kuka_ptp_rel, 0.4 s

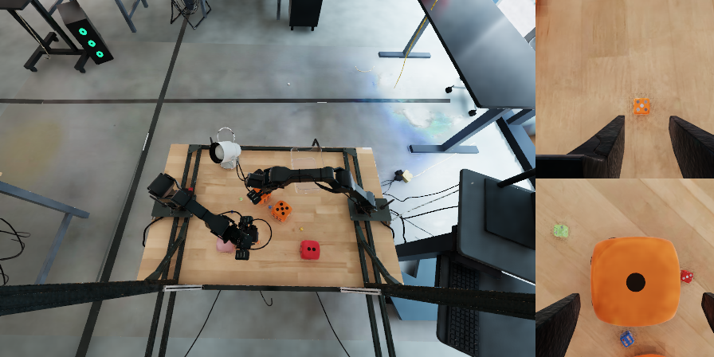R joints 0 132 120 -63 14 43, 60 45 124, 24 23 -94, 69 -73 0, 79. L joints -27 103 59 -16 -13 -23, -170 86 58, -3 -52 -85, -100 6 0, 28. Camera -319 29 1056, 42 -1 -91, 2 -100 1

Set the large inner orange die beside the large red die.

R: PTP_REL {A1 -0.85, A2 2.46, A3 -5.23, A4 7.90, A5 -0.24, A6 -0.99}
R: GRIP(79.8)
L: GRIP(26.6)
